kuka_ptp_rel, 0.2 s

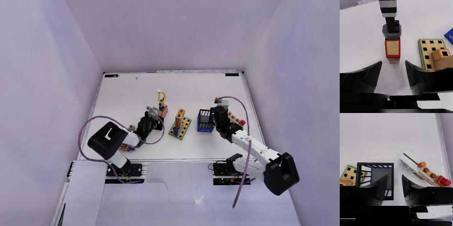R joints 27 59 32 -10 28 18, 290 -238 115, 83 -11 -54, -10 -99 4, 44. L joints -34 91 17 54 -8 -3, 316 119 47, 85 -41 -33, -43 -90 1, 70. Camera -178 27 953, 51 1 -86, 0 -100 -2

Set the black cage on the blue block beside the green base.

R: PTP_REL {A1 2.17, A2 -0.85, A3 4.48, A4 -6.44, A5 -0.22, A6 0.57}
R: GRIP(45.1)
L: PTP_REL {A1 0.03, A2 -5.07, A3 -0.48, A4 -4.67, A5 0.02, A6 0.04}
L: GRIP(70.6)
